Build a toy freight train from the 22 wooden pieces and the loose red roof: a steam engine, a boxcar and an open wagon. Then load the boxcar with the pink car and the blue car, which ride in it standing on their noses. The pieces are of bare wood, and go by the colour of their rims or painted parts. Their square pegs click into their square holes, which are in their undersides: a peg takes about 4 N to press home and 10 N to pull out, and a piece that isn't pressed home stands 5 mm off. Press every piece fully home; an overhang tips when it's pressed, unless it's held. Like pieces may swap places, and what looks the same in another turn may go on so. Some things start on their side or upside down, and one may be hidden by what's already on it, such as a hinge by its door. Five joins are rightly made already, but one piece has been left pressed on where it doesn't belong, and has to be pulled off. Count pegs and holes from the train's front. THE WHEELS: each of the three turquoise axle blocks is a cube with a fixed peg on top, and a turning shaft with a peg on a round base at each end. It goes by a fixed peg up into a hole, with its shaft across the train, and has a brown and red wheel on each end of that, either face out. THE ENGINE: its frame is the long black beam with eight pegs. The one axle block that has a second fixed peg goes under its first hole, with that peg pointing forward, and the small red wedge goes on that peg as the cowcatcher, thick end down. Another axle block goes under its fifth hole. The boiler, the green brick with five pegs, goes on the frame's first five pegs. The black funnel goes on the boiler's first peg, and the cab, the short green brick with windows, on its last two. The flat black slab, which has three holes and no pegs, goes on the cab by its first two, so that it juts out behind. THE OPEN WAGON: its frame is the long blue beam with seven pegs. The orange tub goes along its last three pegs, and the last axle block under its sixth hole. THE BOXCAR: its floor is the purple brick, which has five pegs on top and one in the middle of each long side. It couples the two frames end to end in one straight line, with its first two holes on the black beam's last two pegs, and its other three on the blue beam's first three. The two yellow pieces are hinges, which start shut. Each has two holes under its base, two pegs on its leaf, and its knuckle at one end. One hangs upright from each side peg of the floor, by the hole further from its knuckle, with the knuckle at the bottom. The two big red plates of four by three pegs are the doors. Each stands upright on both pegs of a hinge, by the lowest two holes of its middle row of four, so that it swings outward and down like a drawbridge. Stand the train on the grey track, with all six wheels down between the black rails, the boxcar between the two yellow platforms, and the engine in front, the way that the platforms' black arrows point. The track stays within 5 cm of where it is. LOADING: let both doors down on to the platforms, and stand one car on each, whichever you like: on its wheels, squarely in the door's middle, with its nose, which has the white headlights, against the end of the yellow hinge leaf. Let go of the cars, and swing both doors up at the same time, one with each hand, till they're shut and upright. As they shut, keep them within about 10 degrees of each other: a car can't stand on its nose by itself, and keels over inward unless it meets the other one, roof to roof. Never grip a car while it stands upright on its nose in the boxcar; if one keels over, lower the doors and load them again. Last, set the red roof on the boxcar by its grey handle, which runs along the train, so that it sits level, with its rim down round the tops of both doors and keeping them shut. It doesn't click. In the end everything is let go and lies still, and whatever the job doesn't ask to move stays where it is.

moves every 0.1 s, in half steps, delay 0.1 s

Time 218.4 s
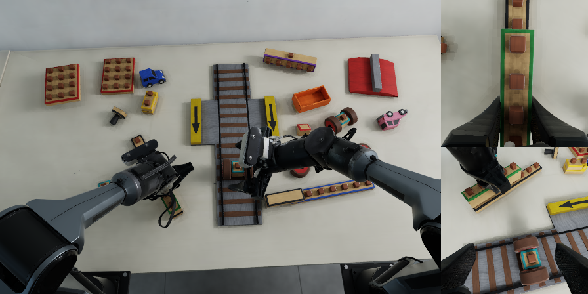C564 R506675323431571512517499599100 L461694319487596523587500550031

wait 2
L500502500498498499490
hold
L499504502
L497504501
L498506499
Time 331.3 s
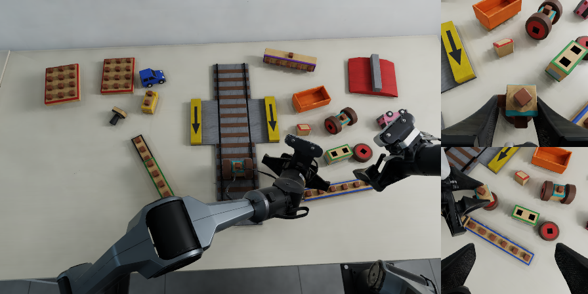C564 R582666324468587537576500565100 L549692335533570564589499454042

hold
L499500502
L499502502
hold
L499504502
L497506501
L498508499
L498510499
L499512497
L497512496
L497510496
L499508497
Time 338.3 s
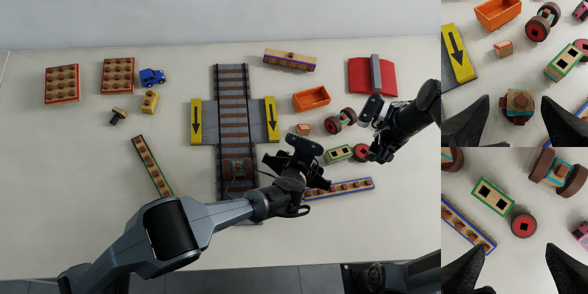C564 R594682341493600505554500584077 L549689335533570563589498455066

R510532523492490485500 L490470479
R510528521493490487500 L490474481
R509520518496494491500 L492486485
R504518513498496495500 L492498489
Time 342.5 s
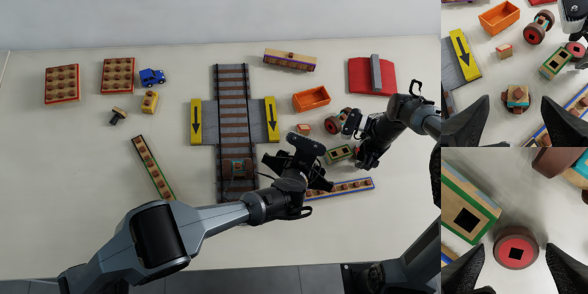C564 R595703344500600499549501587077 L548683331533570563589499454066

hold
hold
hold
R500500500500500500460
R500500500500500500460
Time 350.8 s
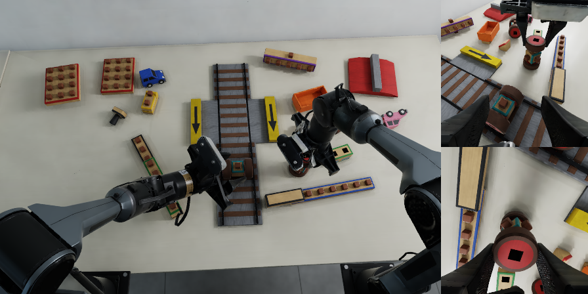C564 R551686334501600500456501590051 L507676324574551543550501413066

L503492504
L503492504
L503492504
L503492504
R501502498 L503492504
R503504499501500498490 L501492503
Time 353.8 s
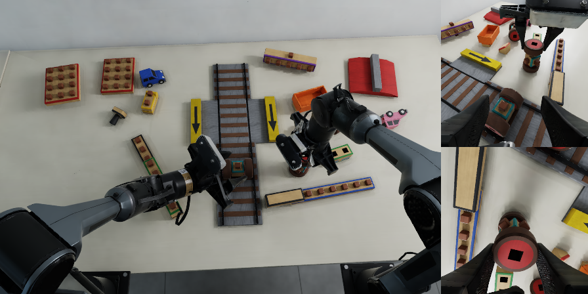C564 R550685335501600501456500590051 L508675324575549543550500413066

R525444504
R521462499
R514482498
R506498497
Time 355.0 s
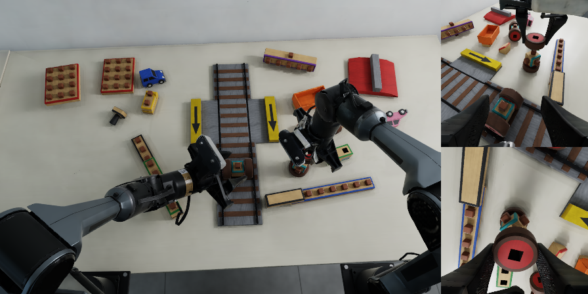C564 R552683335501600500456501590051 L508675324575549543550500413066

R505500496
R505500496
R504500497
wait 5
R501504498
R501510498500498500490
R500516500
R499514502
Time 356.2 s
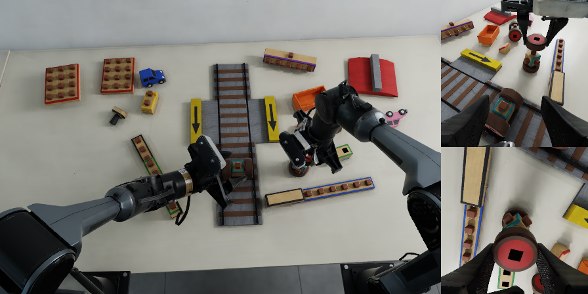C564 R552684334502600500456501590051 L508675324575549543550500413066

R497512501
R496512498
R496510498
R496508498
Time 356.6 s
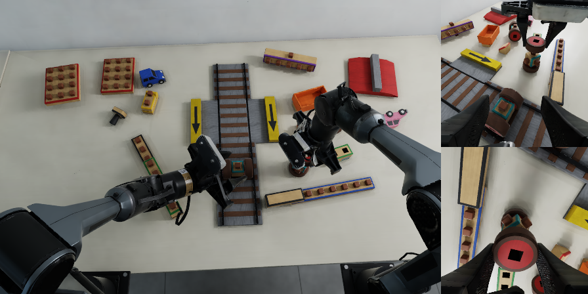C564 R552685334501600500456500590051 L508675324575549543550500413066

R496508498
R498506499
R498506499
R498506499
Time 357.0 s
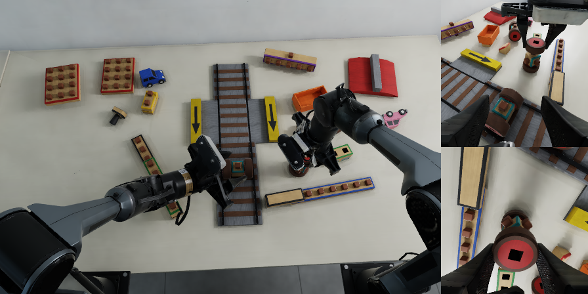C564 R551685334501600500455500589051 L508675324575549543550500413066

R500504500
R500504500
R500504500
R500504500
R500504500
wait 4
R498502499
R498504499
R500506500
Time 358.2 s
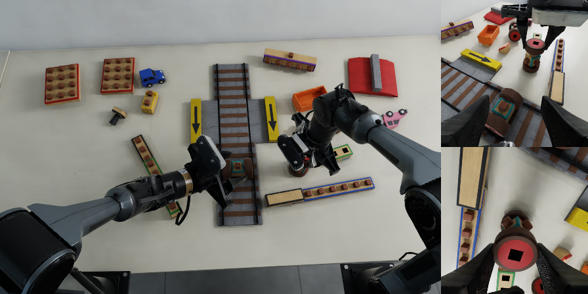C564 R551686334501600500455501589051 L508675324575549543550500413066

R500506500
R500506500
R499508497
R499506497
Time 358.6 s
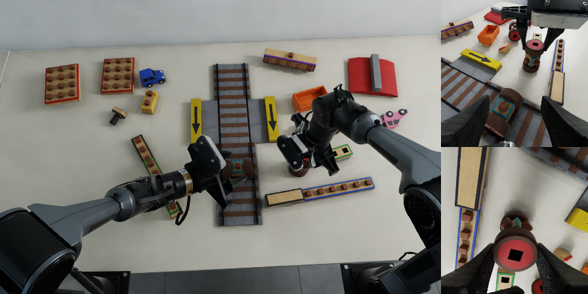C564 R551687334501600500455501589051 L508675324575549543550500413066

R499506497
R500504496
R500504496
R500502496
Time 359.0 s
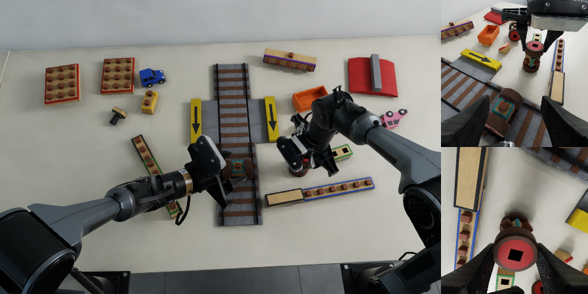C564 R551688334501600501455500589051 L508675324575549543550500413066

R500502496
R500502496
R500502496
R500502496
R500502496
R500502496
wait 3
R503510495494500499490
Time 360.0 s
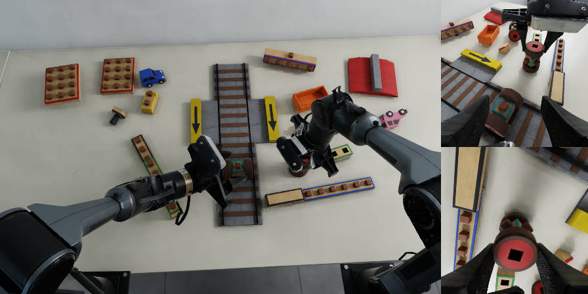C564 R551688334502600500455501589051 L508675324575549543550500413066

R507522490490500497490
R510534485488500496490
R511544479485500494490
R510538480487500495490
R510536480487500495490
R509536482487500495490
R509536482487500495490
R506524489492500498490
R504514497496500498490
R502502501498500499490
R500492504502500501490
R500492504
R500490504
R500490504
R500492504
R500492504
R500492504
R500492504
R499492506
R500492504
R500492504
R500492504
R500492504
R500492504
R500492504
R500492504
R498492504
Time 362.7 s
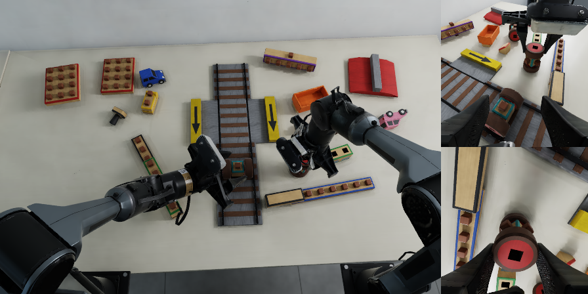C564 R551689334502600500455501589051 L508675324575549543550500413066

R497494505
R498496504
R498498504
R498498504
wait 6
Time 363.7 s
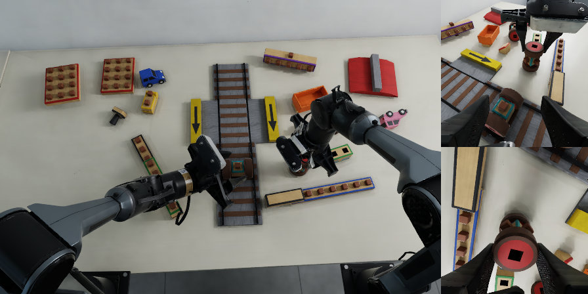C564 R551688335501600501455500589051 L508675324575549543550500413066

hold
R500500500500502500526 L501500498500500500509
R502502501499504502526 L501500498500500500509
R502502501499504502521 L501500498500500500505
hold
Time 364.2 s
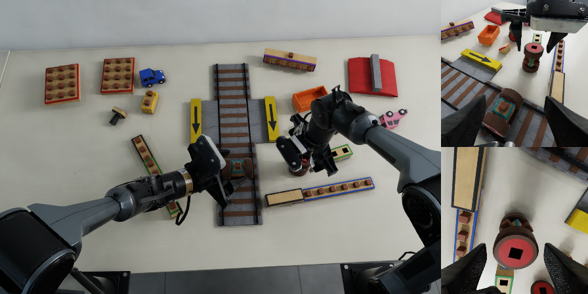C564 R551688335501600501455500589075 L508675324575549544550500413075

hold
hold
R503472499502506501500
R504442497502506501500
R503420495502506501500
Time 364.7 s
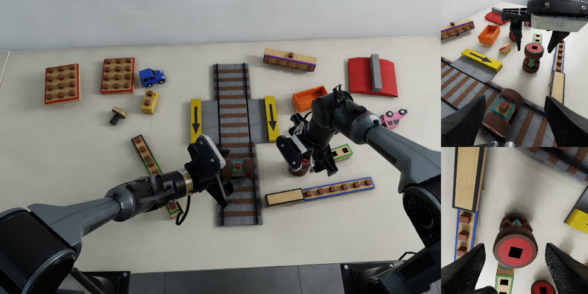C564 R551685335501600501456499590075 L508674324575549544550500414075

R507424490506520505500
R510434485512534508500
R513446484514542512500
R515456481514546512500
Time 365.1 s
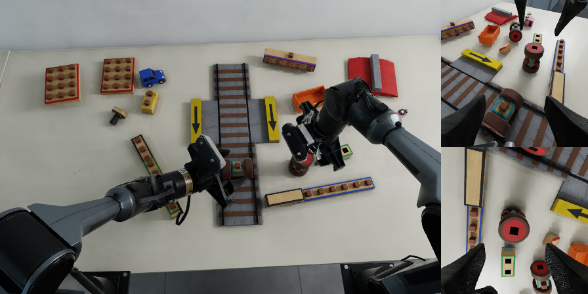C564 R552672334497600508469491595075 L508674324575549544550500414075

R514462478511546513500
R513464480512546515500
R513464480514546516500
R512466481514546516500
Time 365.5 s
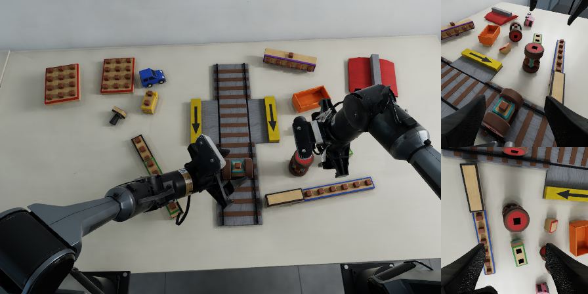C564 R554664330493598516494483598075 L508674324575549544550500414075

R514466482515544519500
R514468482514544521500
R514470482514544521500
R512470481513544523500
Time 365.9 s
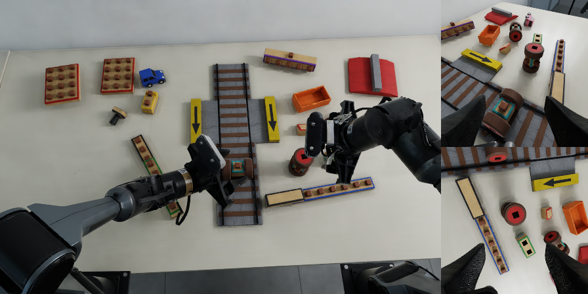C564 R556658326488596526519476595075 L508674324575549544550500414075

R512472481513544523500
R512472481514544525500
R511478483511538522500 L521492520504494500500
R509482487510534521500 L542482540510488498500
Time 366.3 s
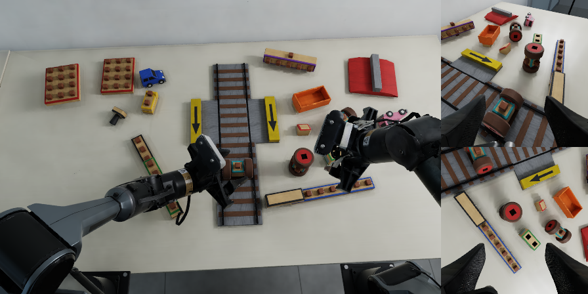C564 R558653322484592536543474586075 L508674325575549544551500414075

R508486488509530518500 L557476556514484498500
R505492494507522513500 L541482546512486499500
R505490494507522513500 L548490538506486501500
R506490492508522515500 L562496532504486502500
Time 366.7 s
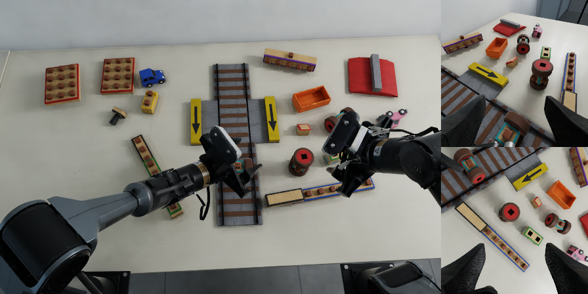C564 R559650320482589542558475578075 L518671332572544554558505419075

R507488490509526518500 L577496533504484502500
R505492494507520513500 L555498524504488502500
R505492494506520514500 L556504509497490501500
R506492492508522515500 L565512495493492501500
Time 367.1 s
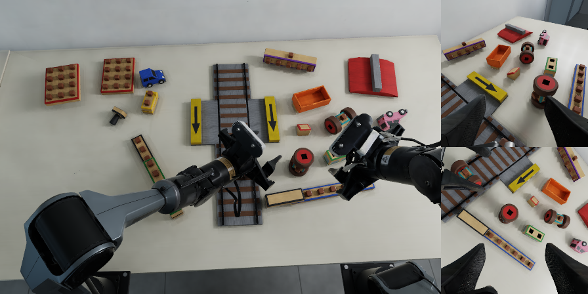C564 R560649318480586546567477571075 L527670336568543559563506423075

R507490490509524518500 L581516488490494502500
R505492496508518515500 L559514490494496503500
R505492494508520515500 L552518486492498503500
R506492492507520517500 L549522483490500502500
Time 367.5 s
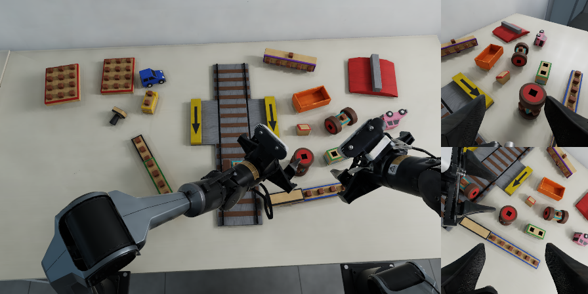C564 R562647315478583552576481562075 L539673333566547559565502424075

R506492492506522519500 L550522481490500502500
R505494496506518514500 L543518482493502501500
R505494496507518517500 L530520495
R505492494507520517500 L520522506
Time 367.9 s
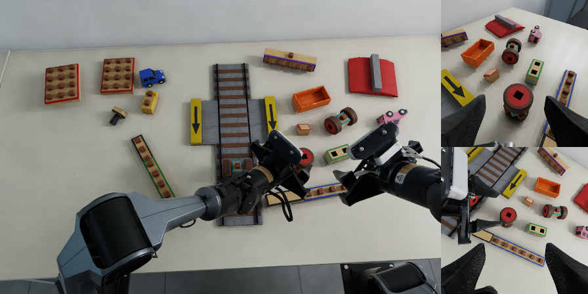C564 R563645313477579556584487553075 L545677331566549557566499424075

R505492494507518517500 L513522509
R505494496506518514500 L513518509
R504496497505512512500 L511508510
R504496497506514514500 L509498509
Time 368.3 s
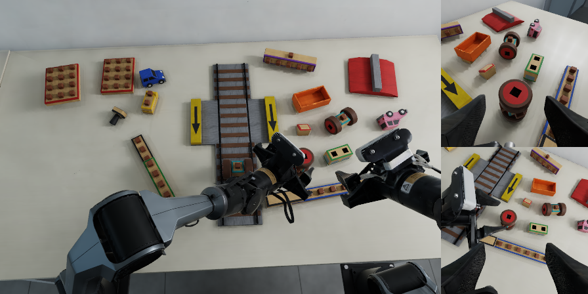C564 R563644312476577560589492546075 L546681331566551555565499424075

R507496495508516515500 L507492508
R506494492509520518500 L508490506
R505494494507518517500 L506492505
R503496499505512512500 L505492507
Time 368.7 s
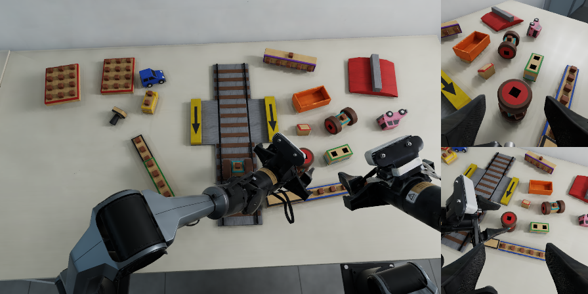C564 R564643309475572565593500537075 L547681331566551555565499424075

R503498504504504505500 L505492507
R501502507 L505494507
R501502507 L506494505
R499500506 L506492505
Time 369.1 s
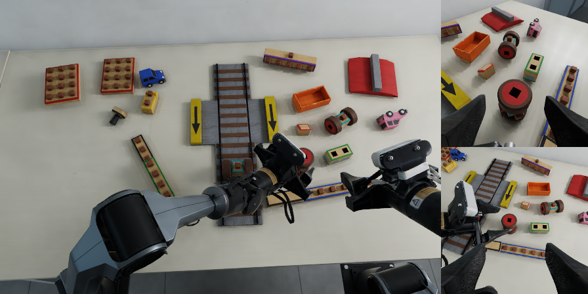C564 R565643309474571565593500536075 L547681331566551555565499424075

R499500506 L505492507
R499500506 L505492507
R499500506 L506492505
R499500506 L506492505
R499500506 L505492507
R499500506 L505492507
R501500507 L505492507
R501500507 L506492505
R499500506 L511508513
R499500506 L516520517
R499500506 L517526520
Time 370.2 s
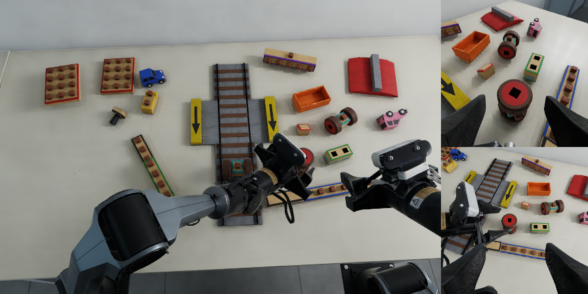C564 R565643309474571565593500536075 L548683332566551555565499424075

R499500506 L511516517
R499500506 L511510517
R500502504 L511506517506500497500
R500502504 L510506519506500497500
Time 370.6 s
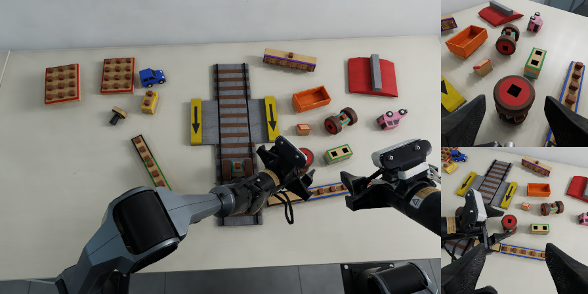C564 R564642309474571566593500536075 L549687333566551555565499424075

R501502503 L510508516
R500500504 L510508516
R500500504 L510506516
R500502504 L508504515
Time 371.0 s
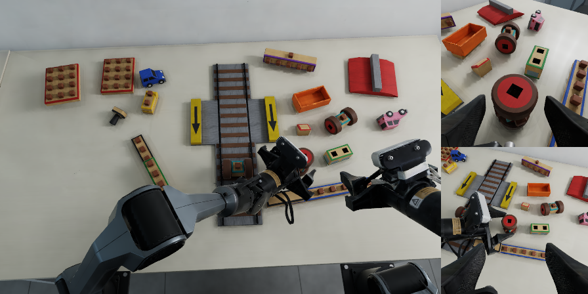C564 R564643309474571566593500536075 L550690334566551555565499424075

R500500504 L506500514
R501500503 L504496513
L503492511
R501502503 L503490511
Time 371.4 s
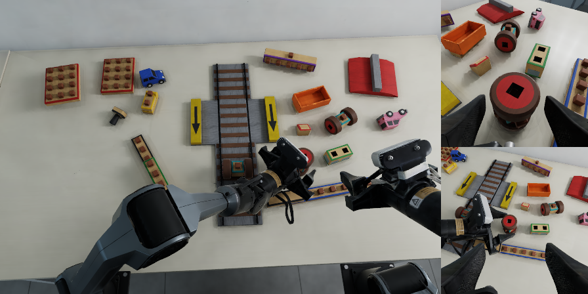C564 R564643309474571566593500536075 L550691334566551556565499424075

L503490511
L503490511
L503492511
L503492511
L503492508
L501494507
L501494507
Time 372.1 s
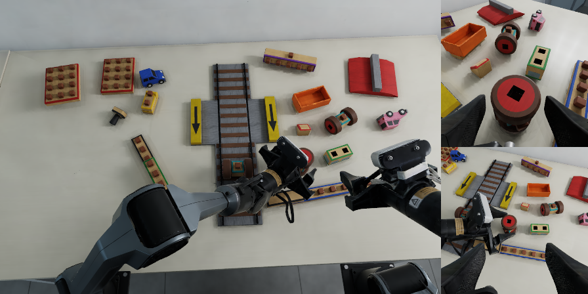C564 R565643310474570566593500536075 L551691335566550556565500424075

L501496507
L502494505
L502494505
L502496505
L502496505
L502496505
L502496505
L502496505
L501494507
L501494507
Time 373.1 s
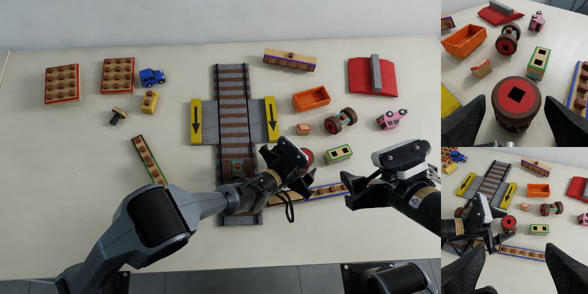C564 R565643310474570566593500536075 L551690335566549556565500424075

L500496504
hold
hold
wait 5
L500500500497500501460
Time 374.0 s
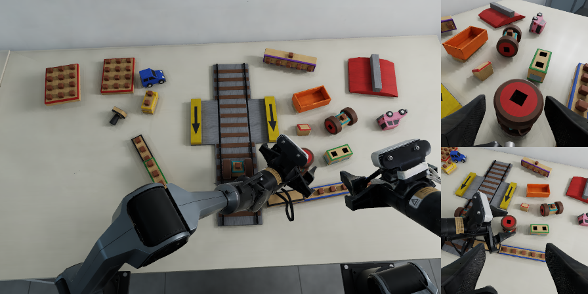C564 R565643310474570566593500536075 L551690336566549556565500424075

L500500500497500501460
L501500498499500502460
L499502497499500502460
L499502497499502502460
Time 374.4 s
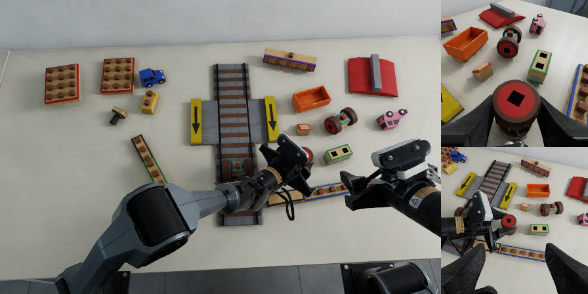C564 R565643310474570566593500536075 L551690336566549556565500424051

L499502497499502502460
hold
hold
hold
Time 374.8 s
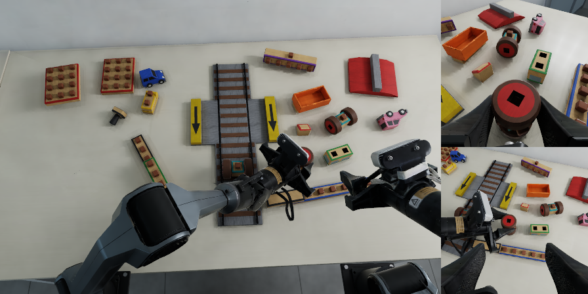C564 R565643310474570566593500536075 L551690336567549556564500424051

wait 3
L492460503496496498490
L487416507493494496490
L471414521485484490490
L458426537480476483490
